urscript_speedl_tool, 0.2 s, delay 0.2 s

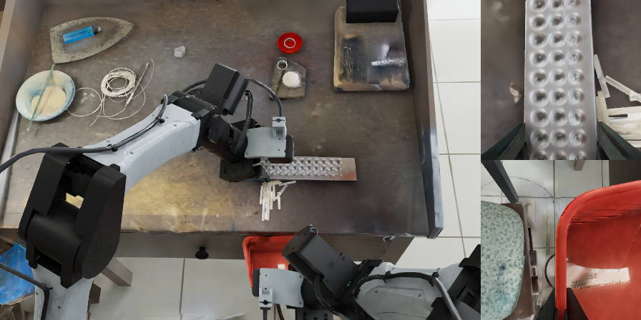R 4 900 182, -47 87 12, 4 -12 99, 5. L -31 844 407, 51 86 1, -7 5 -100, 48. Camera 859, -8 89 44, 100 9 0

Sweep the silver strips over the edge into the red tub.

speedl(in_tool([0.000, 0.000, 0.000, 0.00, 0.00, 0.00]), a=5) # right
rq_move(255) # right
speedl(in_tool([0.003, 0.035, 0.003, 0.00, -0.01, 0.00]), a=5) # left
rq_move(244) # left
